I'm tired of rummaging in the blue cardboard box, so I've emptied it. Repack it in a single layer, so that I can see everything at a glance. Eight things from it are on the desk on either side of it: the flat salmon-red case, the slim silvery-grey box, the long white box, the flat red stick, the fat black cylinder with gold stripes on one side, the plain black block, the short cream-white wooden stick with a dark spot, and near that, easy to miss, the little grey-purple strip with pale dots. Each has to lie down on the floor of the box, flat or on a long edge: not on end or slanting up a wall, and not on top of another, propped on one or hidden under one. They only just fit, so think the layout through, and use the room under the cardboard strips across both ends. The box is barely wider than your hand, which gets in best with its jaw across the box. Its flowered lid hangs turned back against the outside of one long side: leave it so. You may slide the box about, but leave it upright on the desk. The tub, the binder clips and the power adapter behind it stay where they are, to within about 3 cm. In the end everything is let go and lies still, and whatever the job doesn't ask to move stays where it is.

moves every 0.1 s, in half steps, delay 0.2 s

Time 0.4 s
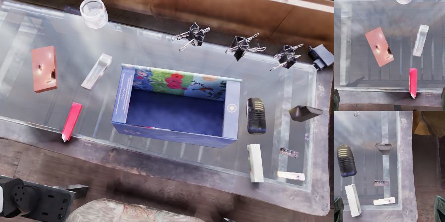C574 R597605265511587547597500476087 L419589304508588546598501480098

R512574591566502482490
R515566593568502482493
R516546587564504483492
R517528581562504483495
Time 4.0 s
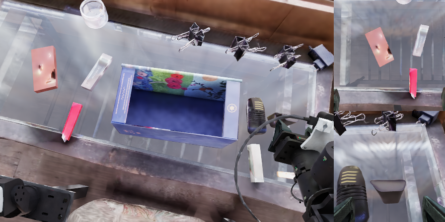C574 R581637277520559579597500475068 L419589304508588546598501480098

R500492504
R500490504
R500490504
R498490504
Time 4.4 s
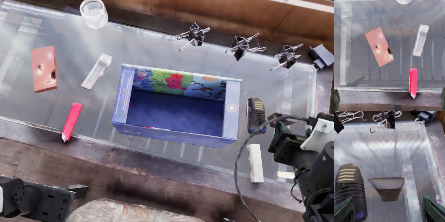C574 R582637276520559578597500475068 L419589304508588546598501480098

R498492504
R498492504
R500496502
R500496502
hold
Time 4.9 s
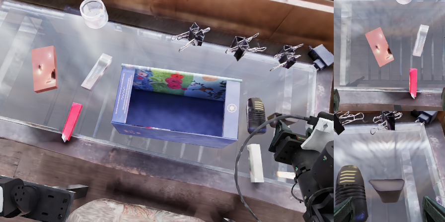C574 R582636277520559578597500475068 L419589304508588546598501480098

hold
R501510512512498497500 L511530491494500501493
R503522524522498496500 L520560484486502504493
R506538532529498493500 L531594472478502504487
R506544532533498490500 L535602472479500506490
R506524538535500490500 L535606472481498506485
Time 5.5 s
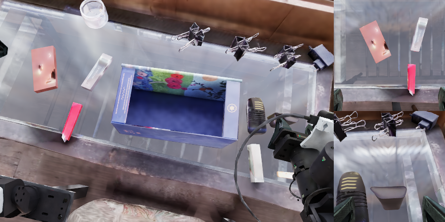C574 R582640279520554582597501475068 L423598301509592538597500477088

R509496541541500491500 L535606474483498506490
R509478541537500492494 L535606476483496506486
R510480531530500495494 L536606478483496506491
R508482515519500494500 L538606478483496506486
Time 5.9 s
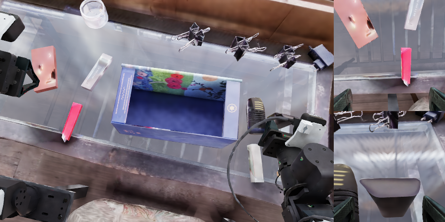C574 R582648284521546586597501476066 L429618295507597522597499474070

R506488503514500496500 L538610480481496506490
R504492498507500495500 L532600482481496506489
R503502492 L529588487485496506493
R503512488 L521564492491494505493
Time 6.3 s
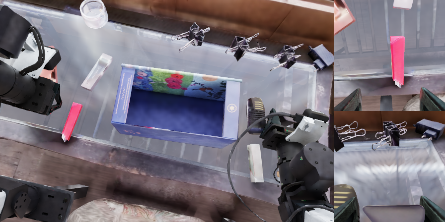C574 R582645287522537590597502476062 L436636289504600509596499472053

R503514488 L517550494492494503500
R503514488 L510528497496494502500
R503510492 L502514498
R502504496500500500477 L499506494
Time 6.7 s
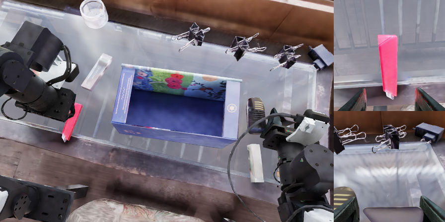C574 R583646286522538590597501476062 L439645288502600504596499473047

R502502498500500500477 L497504492
R502502498500500500487 L497504490
R502502498498500500495 L497504488494500503500
R500502500498500500495 L495504489494500503500
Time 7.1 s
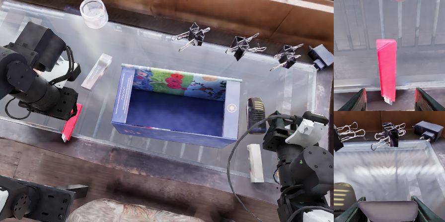C574 R583646286522537590597500476045 L440645289503600505597499474047

R500502500498500500495 L495504493
R500502500498500500505 L497504494
L497502494
L498500496
hold
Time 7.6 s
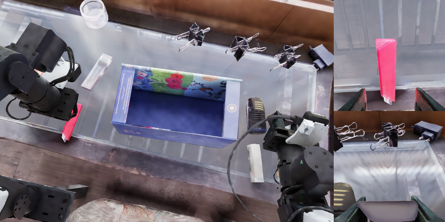C574 R583646286523537590597500475045 L440645289502600504597499474047

R500486500504500500500
R500468502508500499500
R488444503503490494500
R479424506498482486500
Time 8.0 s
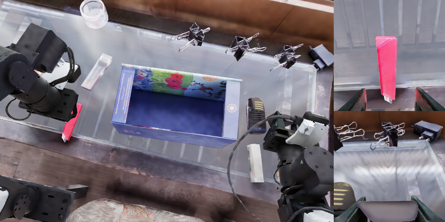C574 R583646285523538590597500476045 L439645288502600503597499474047

R463412510490470479500
R451420512477462474500
R442438503463456472500
R433452496454452469500
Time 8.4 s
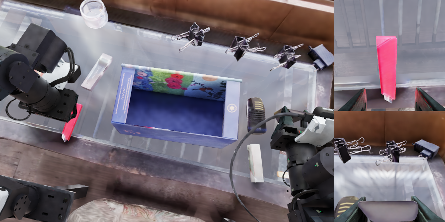C574 R581630287518534592598492483045 L439645288502600503597499474047

R426456490450448465500
R424454487450446465500
R420456485450444463500
R418460485452444463500
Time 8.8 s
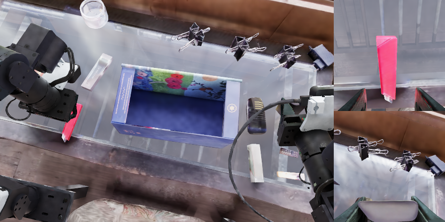C574 R573618289505550586597476509045 L439645288502600503597499474047

R412476484450444463500
R409482482452446463500
R407490482454446465500
R407494482456448465500
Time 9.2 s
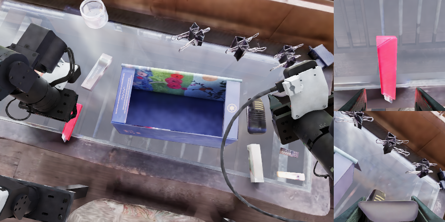C574 R560609290494569572584465541045 L439645288502600503597499474047

R406500485458450465500
R404504485457450463500
R406508487459450462500
R410512486459452462500
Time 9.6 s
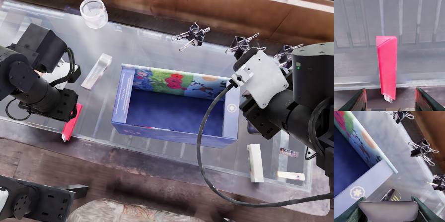C574 R543607291489584553563465569045 L439645288502600503597499474047

R418522483459452462500
R422530483459452462500
R437538481462456466500
R450542482464462468500
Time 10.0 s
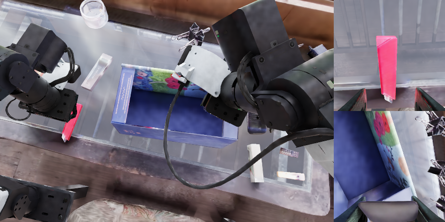C574 R526609293493594534537471588045 L439645288502600503597499474047

R467536480471470473500
R476530483477474478500
R488518481484482486500
R494508485491488491500
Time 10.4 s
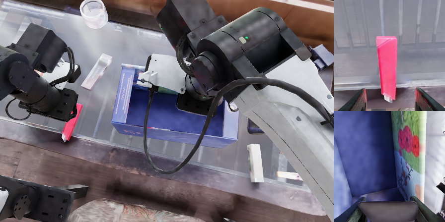C574 R518615294501598520519481596045 L439645288502600504597499474047

R497502488493494495500
R495500491496496496500
R493502493
R493504493
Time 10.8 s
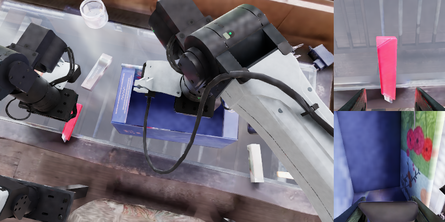C574 R518616293503599517515483597045 L439645288502600504597499474047

R493506495
R496504496
hold
hold
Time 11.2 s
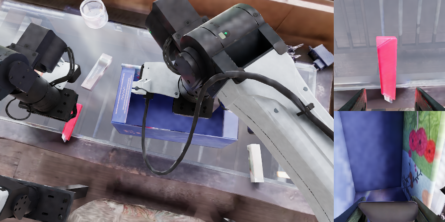C574 R517616292504599515514484598045 L439645288502600504597499474047

hold
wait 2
R507534505499502490500 L500530498
R511570509498502478500 L498560498500498502500
R520602514499504470500 L497580494
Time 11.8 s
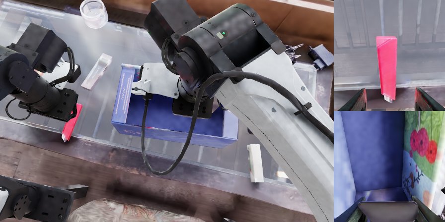C574 R517616292504599515514484598045 L439645288502600503597499474047

R528620517498506464500 L498584496
R541610524506508465500 L503564506504498498493
R550594533514510466500 L505548509508498497493
R552582530517510472500 L505530509508498497500
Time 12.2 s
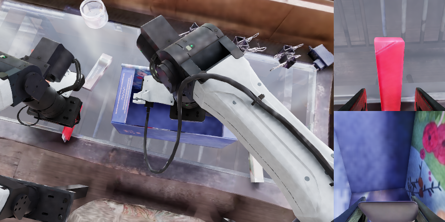C574 R520633293521597512511486598045 L438657286500600500597500474044

R552576530515510476500 L503518506
R545574525512508485500 L502512500
R540572520509506491500 L499510494
R532560516507506495500 L497510492
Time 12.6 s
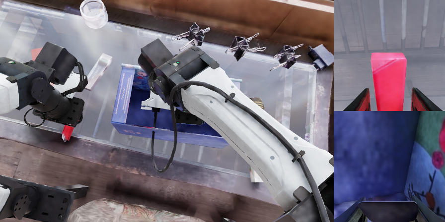C574 R525645296533593516510479597045 L439659288501600504597500474040

R522550514506506497500 L497510490
R513534511506504497500 L497508492
R513522505 L499506494
R516514500 L500504498498500500474
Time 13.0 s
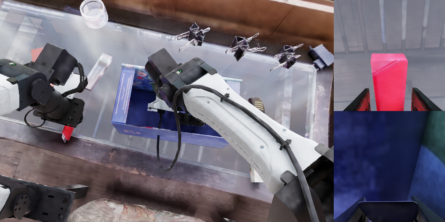C574 R527652298533592518511477597045 L439660288501600504597500475040

R516512498 L500502498498500500474
R518512496 L500500500498502500486
R517512494 L502500498498502500492
R515510494 L502500500500502498492
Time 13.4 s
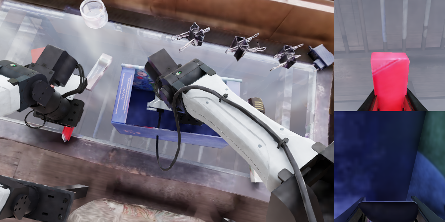C574 R527652298533592520511475596045 L439661287501600504597500475024

R512506497 L502500500500502498492
R508502499
hold
R502500500500500500514
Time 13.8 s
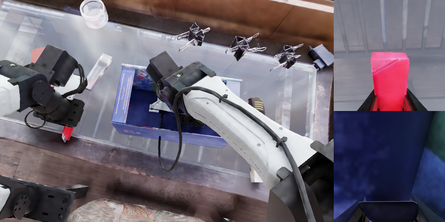C574 R529653298535592519511476596045 L439661287501600504597500475024

R500500500500500502509
R500500500500500502505
hold
hold
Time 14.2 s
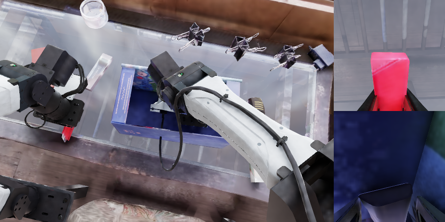C574 R529654298536591519512476596054 L439661288501600504597500475024

R496498500
R496498498
R496498498 L502482500
R496498498 L504464500
R485482496 L516438502502512500490
R475468493 L527414505504526500490
R468448486492498515500 L535400504506536497490
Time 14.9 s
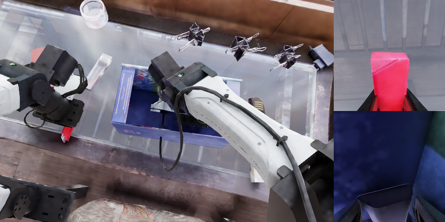C574 R529654298535592519512476596054 L439659287500600502596500474024

R465434480487498528500 L532402498504538500490
R470428469477494545500 L527410491502538502490
R475418461470492558500 L525416487500538502490
R484396468476504557500 L523416487500538502490
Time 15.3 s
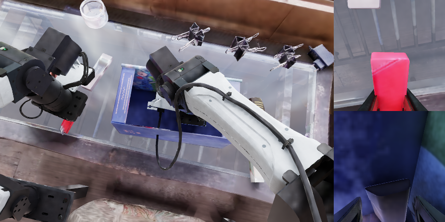C574 R526649295527595513514483598054 L445646290503600506590500456024

R487380471483518548500 L523416489502538500490
R483362476492534535500 L525416491502538500490
R489352475497548525500 L525418489502538500490
R516366460500564516500 L533420490502542502490
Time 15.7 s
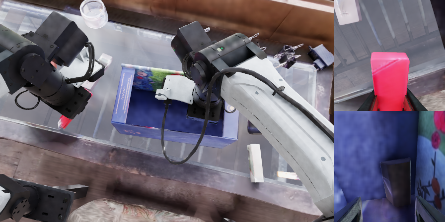C574 R527634294505600505524494597054 L450635290504600506580500440024

R546386442499572512500 L539428490500544502490
R584430422495576507500 L549436492500548502490
R605464416493576505500 L554442494500548502490
R613496413488576501500 L570450496502554502490
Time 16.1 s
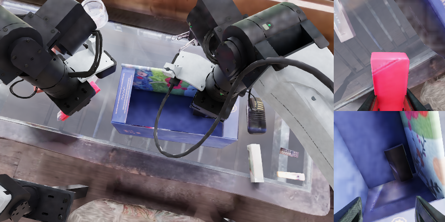C574 R532616288499600507553494585054 L458624291506600507565501424024

R606508420490574501500 L584456498502558502490
R591528433494576503495 L603472500502562502490
R582546442498576504495 L613484503504562502490
R564574459504576504500 L617498503504564500490
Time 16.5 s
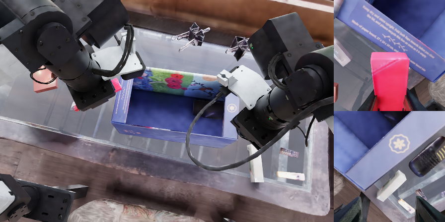C574 R553618273503600499581499558052 L472618293508600506540503408024

R548592476509574505500 L617502503504564500490
R528592495511564505500 L603508500506558499490
R519584510515558504500 L592510498506552497490
R509560523517544504500 L568510492504542498490
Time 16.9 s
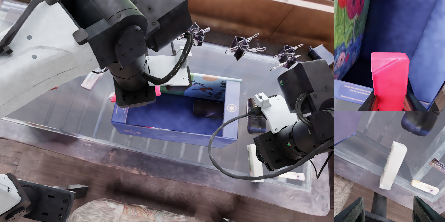C574 R564633261503600493597499525049 L493620294509599505508504400024

R505544524517536504500 L554504496504532496490
R499518526517522504500 L532496500504520496490
R497504523512514503500 L518490500504512496490
R496496519510508503500 L510488501504506496490
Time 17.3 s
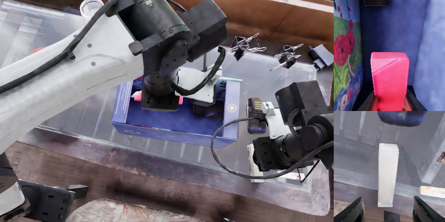C574 R566643261502600495600499506049 L501624293508600503490504401024

R497494512508504503500 L510486501504504496490
R497494510506502501500 L510486501
R497494506 L510486501
R496494504 L508490499
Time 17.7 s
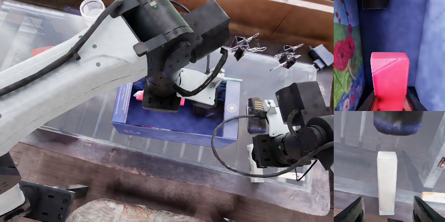C574 R566643262501600498600499504049 L502623293509600503488504401024

R498496504 L504494500
R498496502
hold
hold
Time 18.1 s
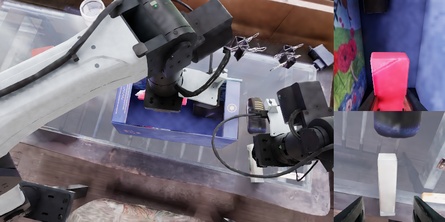C574 R566643263501600500600499503049 L503622293510599504487505401024

hold
R498528500 L497532510508498501490
R498558500500502502500 L496566521516498502490
R498576498 L483590530523498503490
R498582502 L478584541530498501490
R497566510502500500491 L478562555536500494490
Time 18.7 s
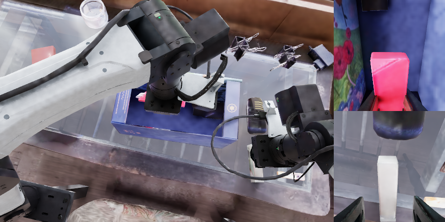C574 R565648262500600499600500502049 L501633293505600505486506401024

R497552512502500500491 L477550565539500490490
R499532510502500500495 L479546561535500490490
R501520508 L476550557529498491490
R500514500 L485548546523498491490
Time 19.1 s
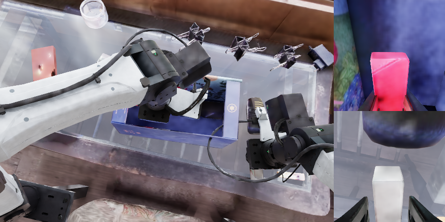C574 R565656263500600500600500502041 L495646297504599517485517403024

R502514496 L490548533517498492490
R501514494 L499534526513498492490
R501514492 L501530522509498493490
R501512492 L498520518507498495490
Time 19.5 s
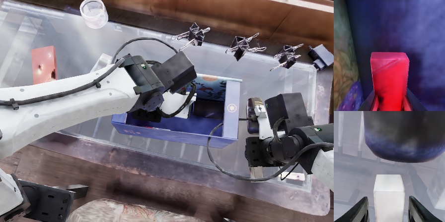C574 R565656264500600502600500502041 L493655300505597523485524404024

R501508494 L491516513
R502502498500500500472 L487514508
R502500500500500500472 L487512506
R500500500500500500484 L485512506
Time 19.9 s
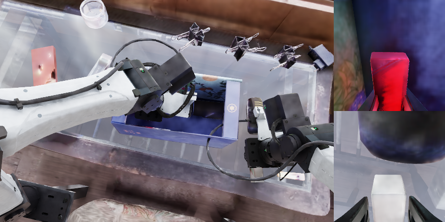C574 R565658263500600500600500502028 L495656302509596526485527405024

R500500500500500500490 L484512504
R500500498500500500491 L486510504
R500500500500500500491 L490506503
L496502502
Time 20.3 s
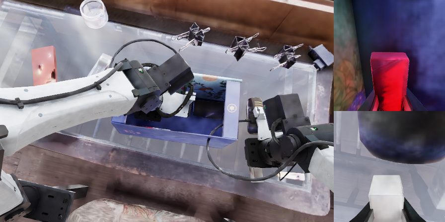C574 R565658263500600500600500502023 L494657302508596526486527405024

hold
L500502500500500500514
L500502500500500500509
L500502500500500500505
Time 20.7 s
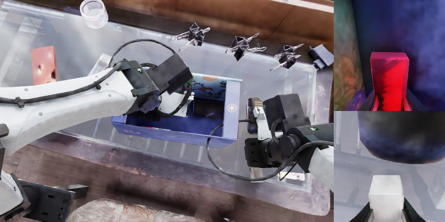C574 R565658263500600500600500502023 L493657303508596527486527405026

hold
hold
hold
hold
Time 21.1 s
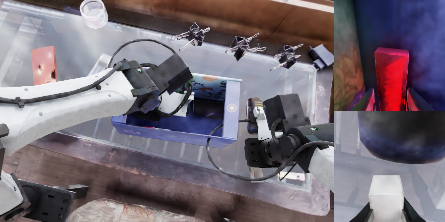C574 R565658263500600500600500502023 L493657303508596527486528405032

R500482500
R500464500
R494426503502484500490 L503484492
R487392510504468500490 L509466487
R484370516508454501490 L512436468482500504500
R481370510506446499490 L517408456466500504500
R483378496500444498490 L518382446454492503500
